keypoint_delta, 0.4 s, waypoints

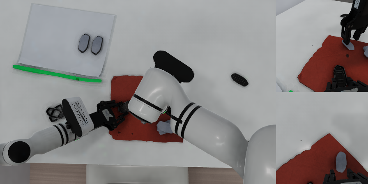R -46 789 34, 0 100 1, 82 1 -57, 32. L -172 822 20, 60 73 33, 48 0 -88, 30. Camera 843, -14 99 9, 99 14 0

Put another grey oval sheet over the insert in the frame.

R509505497497500501504500497 L500500500495500510505500491
